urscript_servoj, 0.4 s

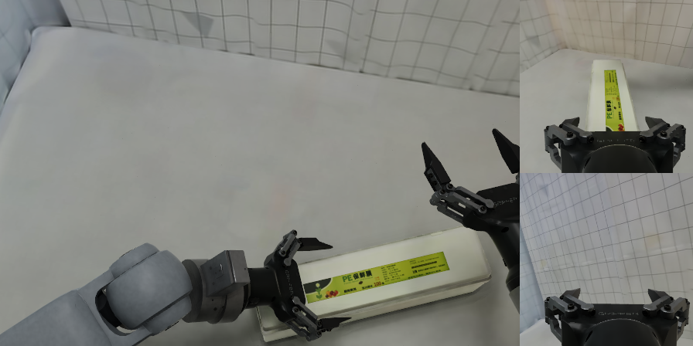R joints -96 62 45 125 43 -18 -23, 452 -208 298, 87 49 -7, 46 -85 -26, 102. L joints 77 -62 6 -118 -3 34 27, 304 -110 96, 32 -79 -52, -93 -38 0, 102. Camera 67 -35 990, 39 7 -92, 18 -98 0
servoj([-1.6708, 1.0763, 0.7776, 2.1867, 0.7486, -0.3143, -0.3986]) # right
rq_move(0) # right
servoj([1.3360, -1.0788, 0.1102, -2.0645, -0.0455, 0.5884, 0.4711]) # left
rq_move(0) # left

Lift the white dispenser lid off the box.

servoj([1.3289, -1.0984, 0.1252, -2.0249, -0.0318, 0.5662, 0.4650]) # left
